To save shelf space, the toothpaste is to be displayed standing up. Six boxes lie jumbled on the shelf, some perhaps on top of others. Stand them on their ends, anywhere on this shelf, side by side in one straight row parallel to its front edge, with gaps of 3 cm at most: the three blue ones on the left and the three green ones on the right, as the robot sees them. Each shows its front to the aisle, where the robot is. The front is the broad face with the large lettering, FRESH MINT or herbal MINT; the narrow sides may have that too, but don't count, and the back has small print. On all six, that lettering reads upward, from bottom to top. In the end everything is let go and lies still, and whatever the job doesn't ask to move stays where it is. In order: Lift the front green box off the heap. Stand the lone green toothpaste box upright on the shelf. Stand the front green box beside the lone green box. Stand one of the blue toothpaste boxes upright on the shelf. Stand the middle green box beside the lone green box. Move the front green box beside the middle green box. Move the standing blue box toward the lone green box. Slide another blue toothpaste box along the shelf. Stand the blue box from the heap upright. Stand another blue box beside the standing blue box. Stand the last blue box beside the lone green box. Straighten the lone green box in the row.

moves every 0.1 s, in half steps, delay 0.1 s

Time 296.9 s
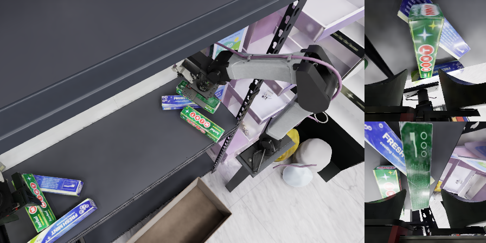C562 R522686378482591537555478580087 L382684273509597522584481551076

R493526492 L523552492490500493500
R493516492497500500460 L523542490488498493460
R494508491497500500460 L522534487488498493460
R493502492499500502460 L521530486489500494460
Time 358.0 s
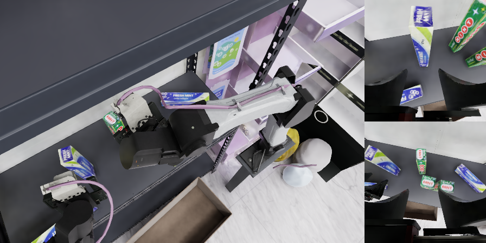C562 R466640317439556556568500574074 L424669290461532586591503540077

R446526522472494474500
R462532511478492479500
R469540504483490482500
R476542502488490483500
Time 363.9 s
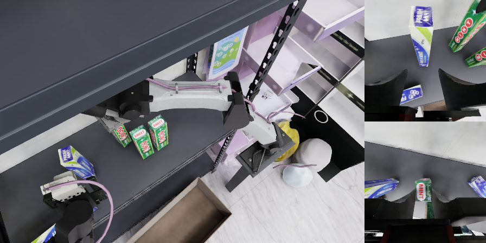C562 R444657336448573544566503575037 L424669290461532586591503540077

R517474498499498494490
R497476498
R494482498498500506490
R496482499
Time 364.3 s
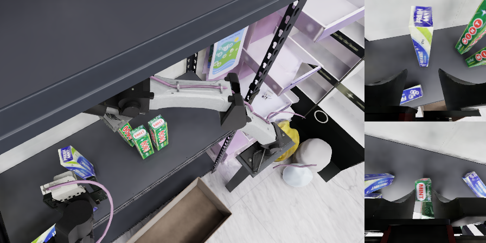C562 R447656336452576543566499575037 L424669290461532586591503540077

R496482499500500507490
R496484499
R497484500
R503486500
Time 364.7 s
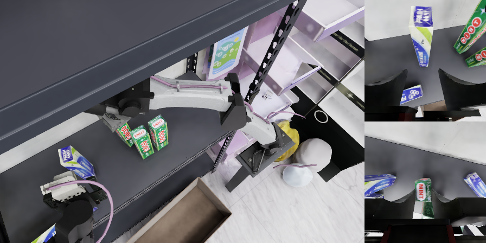C562 R446655336450575543566501575037 L424669290461532586591503540077

R503486500
R503486500
R503486500
R503486500
R503486500
R503486500
R503486500
R502486501
R502488501
R515476516500490500490 L489510524
R529466532502478497490 L477518548
R550454547504466498490 L469530554495502504500
R566436555507456498490 L474532551491504506500
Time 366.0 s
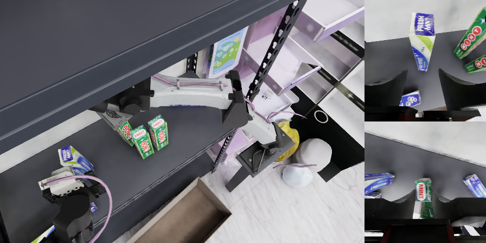C562 R448656340449577539560499580037 L420671297459530586590500543077

R557438538506464499490 L486520535492506504500
R556440525506458502490 L492510531495506504500
R560452520505454504490 L492494537502506501500
R558462513502458501490 L493492532
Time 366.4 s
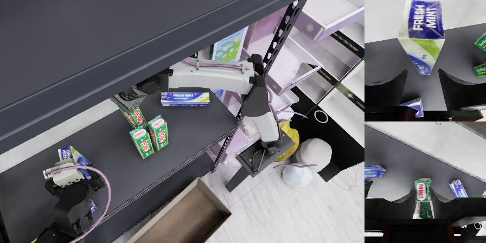C562 R457651348444577532545496589037 L418676301459533585591504542077

R564458518503458502490 L496490532
R569460515504452505490 L496486532
R561466506502458504490 L496484529
R564464501502454507490 L498482523506502499460
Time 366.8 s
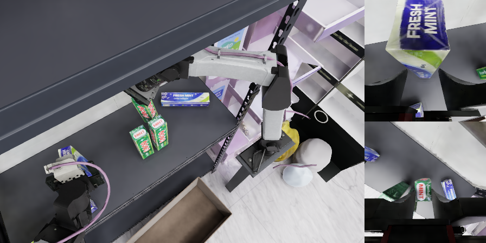C562 R468648354441578523529494595037 L417678303460534585591505541077

R571470496503450510490 L500480520506502499460
R563476493501456508490 L500482517506502499460
R565474487502454511490 L498482516504500501461
R570480477502450511490 L496482515504500501465
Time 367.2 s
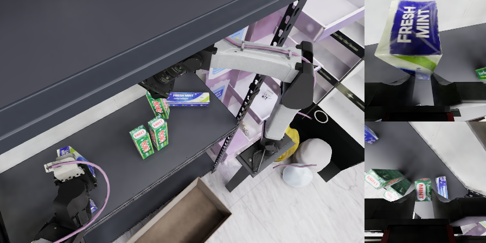C562 R478646356437576513511493599037 L417677304461534586592504540034

R561486476501456508490 L496482515503498500467
R560486467500454510490 L496482515503498500467
R566494455499450512490 L496482515504498501467
R556496459497458510490 L496482515
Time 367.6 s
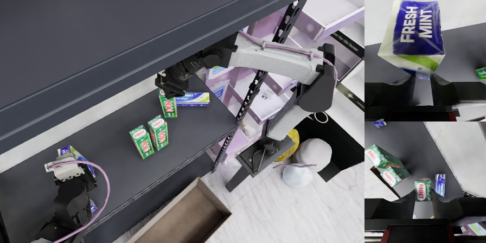C562 R489647354434576501492492599037 L417677304461534586592504540033

R556498449499454512490 L497472520
R556502439498450513490 L500462527
R548504446497456510490 L500460527
R544504441496454512490 L502438537508498499490
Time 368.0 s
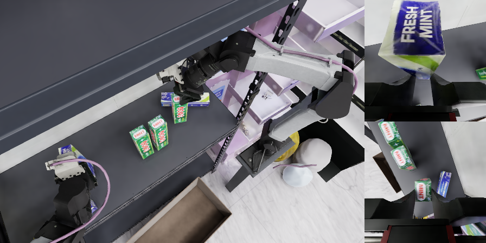C562 R499649348434574488474492596037 L417677305461535585592506539033

R544510435495450514490 L505416546508498499490
R539520432493448512490 L505420544511498498490
R525518436493448512490 L504436535514498498490
R491512458493458512490 L498460519510498497490
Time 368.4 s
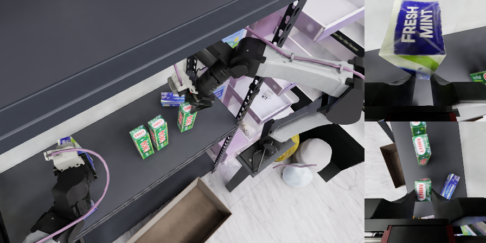C562 R504653342436572474454491588037 L418670309461535585592505539033

R471506476493468510490 L498468516508498499490
R462504487492478507490 L498466516508498499490
R461500496492486507490 L497466518508498499490
R461484498494490511490 L497466518508498499490
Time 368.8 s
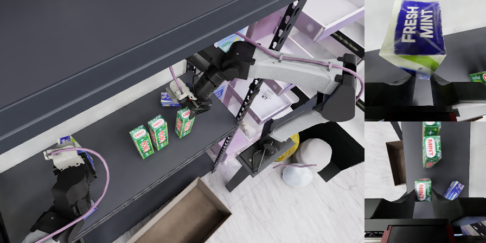C562 R501658341440572466445493583037 L418671308461535585592506539033

R464478498496492512490 L497466518508498499490
R468482496494492511490 L497466518510498497490
R475480494494492511490 L497464518510498497490
R478486493494494508490 L499470514508500499490
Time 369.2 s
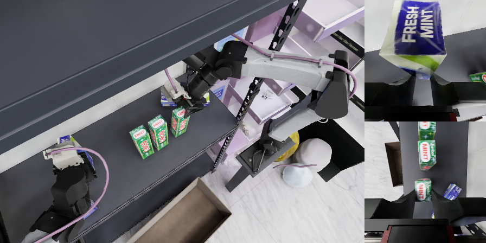C562 R498658342439571466444492583037 L418670309461535585592505540033

R479490494494494505490 L499474512507500498490
R478496496494494505490 L499474512506500499490
R478498496493494502490 L498474513508498499490
R482498497495494504490 L498472513508498499490
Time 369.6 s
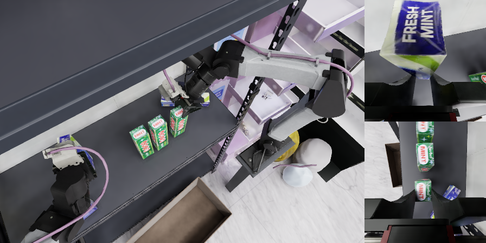C562 R496658342439571465444492583037 L418670309461535585592505539033

R486498495495494504490 L498474513508498499490
R489498494496496502490 L498474513508498499490
R489500494496496502490 L498472513508498499490
R489500494496496502490 L499474512508498499490
R489500494496496502490 L498472513508498499490
R489500494496496502490 L498474513508498499490
R489498494496496502490 L498472513508498499490
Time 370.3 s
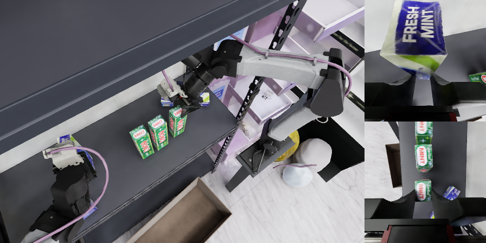C562 R495658342439571464444493582037 L418670309461535585592505539033

R492500494496496502490 L499474512508498499490
R495500494 L498474513508498499490
R496500495 L498474513508498499490
R496500495 L498474513508498499490
R498500493 L498472513508498499490
R498500493 L498474513508498499490
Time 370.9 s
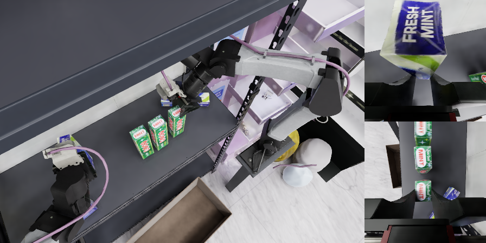C562 R494657342439570464444493582037 L418669309461535585592505539033

R498500493 L497476510506498499490
R498500496 L497480508
R496500495 L497480508
R499500494 L497484508
